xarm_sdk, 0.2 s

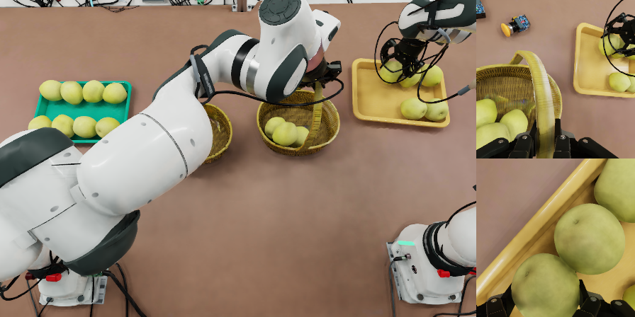R 607 -529 48, -10 8 -99, -79 -61 3, 72. L 406 -193 272, 19 -42 -89, -4 -91 42, 21. Camera -53 20 938, 35 1 -94, -1 -100 -1
right.set_servo_cartesian([606.8, -529.4, 48.5, 178.1, 7.3, -52.7])
right.set_gripper_position(690)
left.set_servo_cartesian([405.5, -192.5, 272.3, 154.8, -10.9, 2.6])
left.set_gripper_position(198)

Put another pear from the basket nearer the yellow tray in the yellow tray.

right.set_servo_cartesian([612.8, -528.1, 44.9, 178.4, 7.6, -52.2])
right.set_gripper_position(850)
left.set_servo_cartesian([405.5, -192.5, 272.4, 154.7, -10.9, 2.7])
left.set_gripper_position(0)
